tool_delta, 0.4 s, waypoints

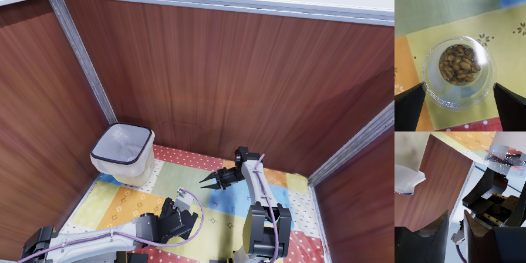R 46 666 312, -79 61 1, 29 39 -88, 18. L -49 766 203, 31 74 60, 88 1 -48, 86. Camera 871, 2 74 67, 100 -3 0

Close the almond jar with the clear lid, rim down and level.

R500500500500500500501 L505496488503503499501
